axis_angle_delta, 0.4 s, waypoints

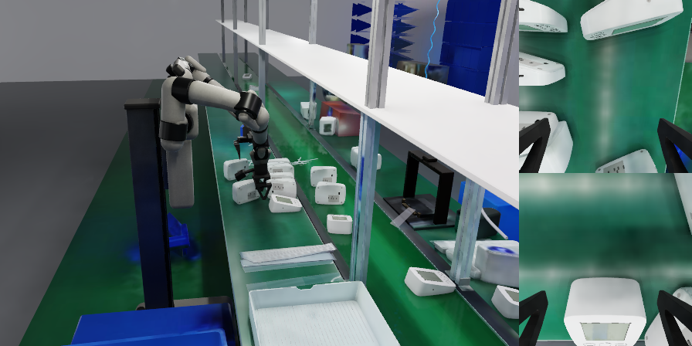R 317 35 75, 7 0 -100, 0 100 0, 90. L 287 241 172, 1 -20 -98, -100 -4 0, 90. Camera 73 -1745 820, 12 93 -34, 99 -13 0

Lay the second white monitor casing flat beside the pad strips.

right position: 1.5 0.7 -4.4; rotation: -0.52 -0.30 0.80 0.3; gripper: 9.0
left position: 0.0 0.0 0.0; gripper: 9.0
